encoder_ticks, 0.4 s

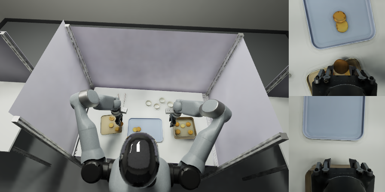R joints -135 -65 56 89 59 -15 -35, 472 -211 78, -1 11 -99, 100 8 0, 51. L joints 134 70 -45 -89 -66 8 34, 457 211 62, -6 -8 -100, -99 16 5, 42. Camera -142 -19 1387, 56 3 -83, 6 -100 1
508,1313,2686,3062,2718,1877,1648,51,3577,2840,1534,1039,1303,2138,2440,42

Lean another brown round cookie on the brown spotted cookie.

521,1339,2644,3035,2678,1911,1623,48,3579,2898,1496,1019,1263,2208,2421,39
